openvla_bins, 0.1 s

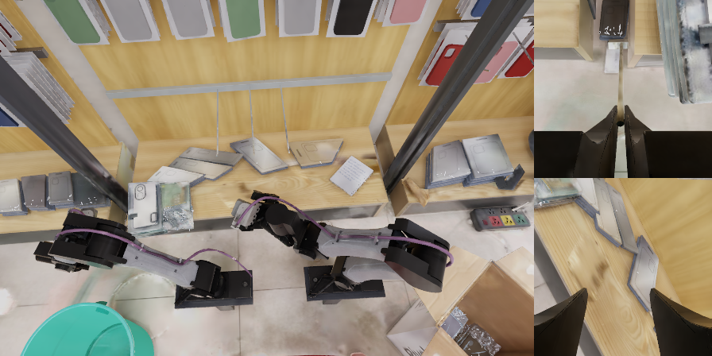R -45 69 942, -70 -42 58, 40 -90 -18, 59. L -541 201 1093, -1 -37 93, 99 -11 -3, 5. Camera 1282, -2 -48 -88

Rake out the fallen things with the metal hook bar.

128 128 128 128 128 128 174 130 135 124 126 128 127 0
